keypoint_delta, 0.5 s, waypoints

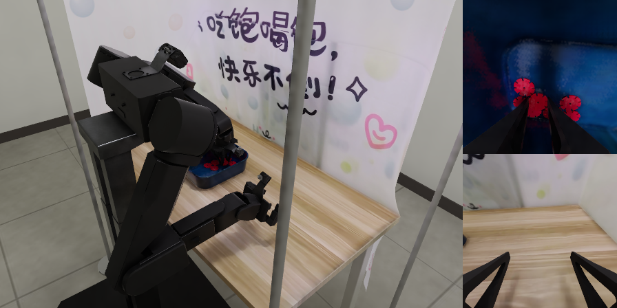R 132 786 889, 73 37 57, 61 3 -79, 99. L -28 860 1209, 7 100 6, -73 9 -68, 30. Camera 877, 0 56 83, 100 0 0

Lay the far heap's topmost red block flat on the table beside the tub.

R500500500497500504503500497 L504483498503499501496500495
